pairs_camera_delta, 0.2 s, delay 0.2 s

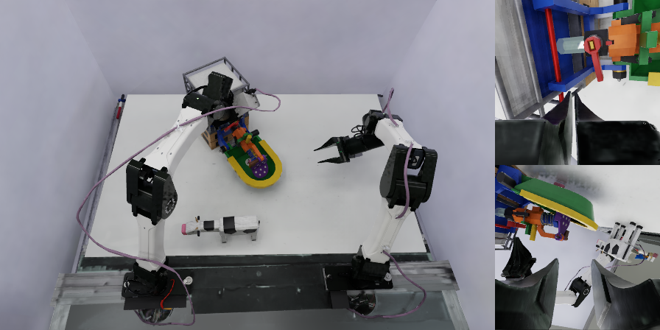R 246 -32 1010, -78 28 56, 25 96 -12, 36. L -86 -157 992, 23 -11 97, 40 92 1, 0. Camera 981, 2 -52 -86

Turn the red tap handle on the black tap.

R: position x=+0 y=+0 z=+0 grip=+1 | L: position x=+1 y=+11 z=+10 rotation rx=-2.4 ry=-1.4 rz=-0.3
